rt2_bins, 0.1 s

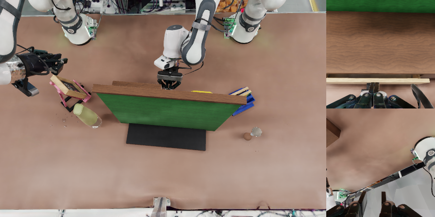R 426 -383 395, -64 35 -68, -57 -81 13, 26. L 421 42 56, 51 -8 -86, -10 -99 3, 0. Camera 870 30 1042, -34 -1 -94, 0 100 -2

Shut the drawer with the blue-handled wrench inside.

0 128 128 128 128 128 128 178 129 126 130 127 127 127 255
